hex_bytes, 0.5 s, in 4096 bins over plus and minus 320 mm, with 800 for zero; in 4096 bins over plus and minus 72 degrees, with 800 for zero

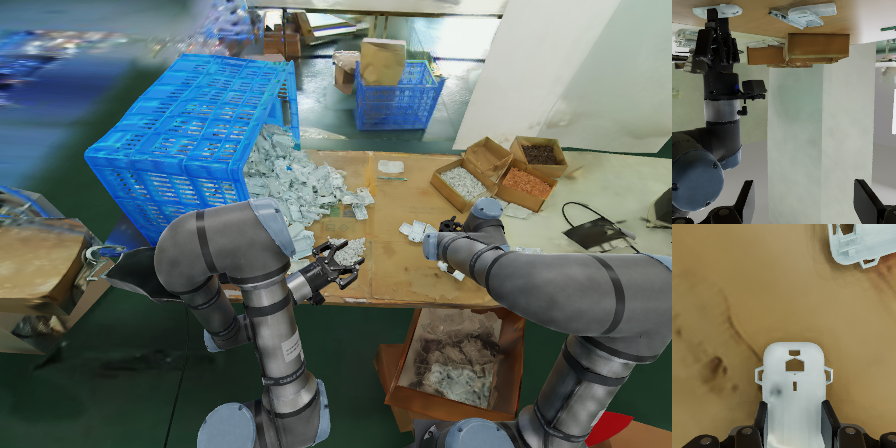R 431 966 589, 0 100 0, 63 0 77, 38. L 68 758 509, 80 0 60, -60 0 80, 71. Camera 982, 2 78 63, 100 -2 0

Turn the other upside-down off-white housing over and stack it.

8087F76EF8057FA893FF580080080080080080032C
